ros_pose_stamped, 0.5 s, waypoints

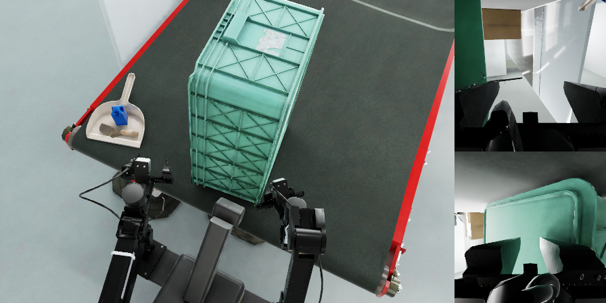R 389 -33 89, 69 67 -26, -70 72 0, 29. L 232 330 229, 95 32 -3, -32 95 -1, 84. Camera -254 -177 1329, 48 23 -85, 45 -89 0
right_pose: {position: {x: 0.3891, y: -0.0331, z: 0.0888}, orientation: {x: -0.299, y: 0.736, z: 0.228, w: 0.563}}
right_gripper: {position: 0.0289}
left_pose: {position: {x: 0.2325, y: 0.3298, z: 0.2294}, orientation: {x: -0.118, y: 0.707, z: 0.108, w: 0.689}}
left_gripper: {position: 0.0841}

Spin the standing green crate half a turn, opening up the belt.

right_pose: {position: {x: 0.3701, y: 0.0231, z: 0.0986}, orientation: {x: -0.307, y: 0.719, z: 0.253, w: 0.569}}
right_gripper: {position: 0.0303}
left_pose: {position: {x: 0.2325, y: 0.3297, z: 0.2296}, orientation: {x: -0.118, y: 0.707, z: 0.108, w: 0.689}}
left_gripper: {position: 0.0850}
